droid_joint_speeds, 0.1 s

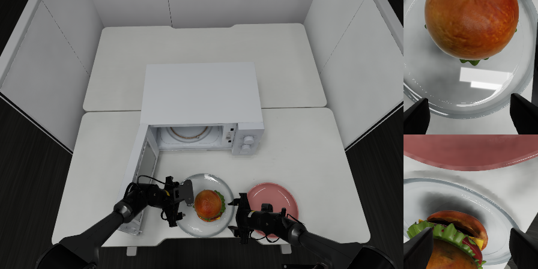R joints 42 88 -31 44 13 88, 208 -80 67, 25 45 -86, -97 5 -25, 72. L joints -27 88 -49 -25 41 74, 248 103 107, 6 -34 -94, -99 -11 -2, 76. Camera 58 17 995, 46 1 -89, -2 -100 -2

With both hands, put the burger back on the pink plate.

[-0.31, 0.24, -0.44, -0.28, 0.63, 0.16, 0.26, 0.02, 0.23, -0.02, -0.14, -0.04, 0.40, 0.24]
